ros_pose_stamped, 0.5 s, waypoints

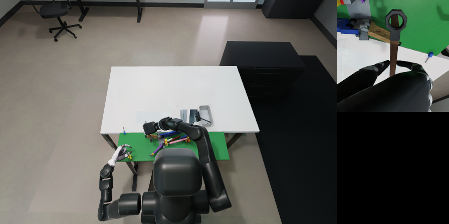R 480 150 154, 38 19 -91, -33 94 5, 12, tips 3 95 165, 2 129 183, -10 96 122, -27 101 119, -48 106 117. L 353 267 141, 11 -99 7, 97 12 23, 20, tips -4 104 163, -3 145 171, 7 110 114, 24 113 115, 42 111 114. Camera -88 40 1249, 56 -3 -83, -4 -100 1
right_pose: {position: {x: 0.4803, y: 0.1497, z: 0.1536}, orientation: {x: -0.159, y: 0.964, z: 0.062, w: 0.205}}
right_gripper: {position: 0.0115}
right_thumb: {thumb_x: 0.0026, thumb_y: 0.0952, thumb_z: 0.1648}
right_index: {index_x: 0.0015, index_y: 0.1287, index_z: 0.1833}
right_middle: {middle_x: -0.0104, middle_y: 0.0959, middle_z: 0.1216}
right_ring: {ring_x: -0.0273, ring_y: 0.1012, ring_z: 0.1193}
right_little: {little_x: -0.0478, little_y: 0.1059, little_z: 0.1175}
left_pose: {position: {x: 0.3534, y: 0.2674, z: 0.1410}, orientation: {x: 0.511, y: 0.450, z: -0.423, w: 0.599}}
left_gripper: {position: 0.0198}
left_thumb: {thumb_x: -0.0043, thumb_y: 0.1040, thumb_z: 0.1631}
left_index: {index_x: -0.0030, index_y: 0.1449, index_z: 0.1712}
left_middle: {middle_x: 0.0066, middle_y: 0.1097, middle_z: 0.1142}
left_ring: {ring_x: 0.0243, ring_y: 0.1125, ring_z: 0.1154}
left_little: {little_x: 0.0423, little_y: 0.1106, little_z: 0.1136}

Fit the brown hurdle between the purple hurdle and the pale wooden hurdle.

right_pose: {position: {x: 0.4800, y: 0.1497, z: 0.1534}, orientation: {x: -0.159, y: 0.964, z: 0.062, w: 0.205}}
right_gripper: {position: 0.0000}
right_thumb: {thumb_x: 0.0026, thumb_y: 0.0950, thumb_z: 0.1649}
left_pose: {position: {x: 0.3512, y: 0.1759, z: 0.1108}, orientation: {x: 0.710, y: 0.419, z: -0.433, w: 0.364}}
left_gripper: {position: 0.0256}
left_thumb: {thumb_x: -0.0043, thumb_y: 0.1047, thumb_z: 0.1628}
left_index: {index_x: -0.0030, index_y: 0.1442, index_z: 0.1711}
